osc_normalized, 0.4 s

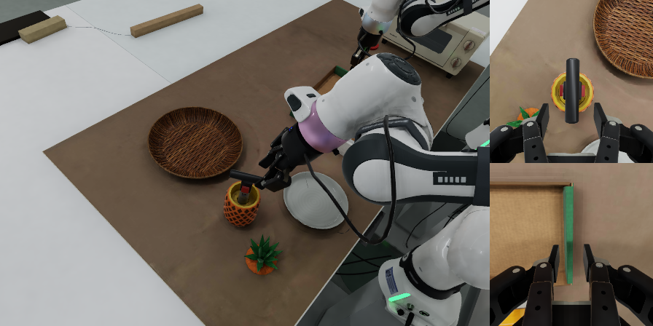R 547 -147 70, 1 -11 -99, 9 -99 11, 30. L 423 596 200, 35 22 -91, 51 -86 -1, 56. Camera 237 973 761, 33 -52 -79, -74 -66 13

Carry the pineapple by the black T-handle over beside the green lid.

[0.000, 0.000, 0.000, 0.000, 0.000, 0.000, 0.32, -0.001, 0.003, -0.001, -0.001, -0.004, -0.004, -0.27]
